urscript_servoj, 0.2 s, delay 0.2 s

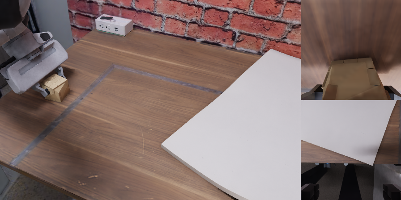R joints 0 -37 1 -159 -1 120 46, 326 -248 301, -2 -3 -100, 1 -100 3, 78. L joints 28 56 14 -78 -39 103 14, 555 580 37, -2 -58 -82, 100 -3 -1, 59. Camera 73 54 546, 69 30 -66, 40 -92 0
servoj([0.0062, -0.6545, 0.0159, -2.7783, -0.0201, 2.1005, 0.8020]) # right
rq_move(2) # right
servoj([0.4822, 0.9843, 0.2501, -1.3534, -0.6834, 1.7998, 0.2439]) # left
rq_move(61) # left

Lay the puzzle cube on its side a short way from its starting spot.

servoj([0.3545, 0.8545, 0.3297, -1.5258, -0.6144, 1.9892, 0.1386]) # left
rq_move(74) # left
